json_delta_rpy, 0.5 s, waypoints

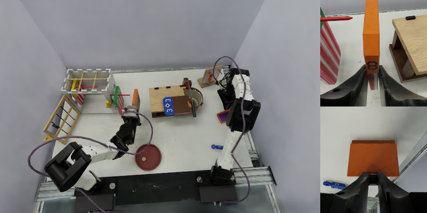R 382 -442 84, -4 -1 -100, 24 -97 0, 12. L 351 89 168, 99 -13 -5, -13 -99 1, 14. Camera -99 -21 995, 49 -3 -87, -7 -100 -1

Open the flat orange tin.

{"right": {"position": {"x": 1.0, "y": 0.0, "z": 0.9}, "grip": 0.00}, "left": {"position": {"x": 22.7, "y": 7.7, "z": -8.9}, "rotation": {"roll": 0.7, "pitch": 0.5, "yaw": 2.8}, "grip": 0.00}}
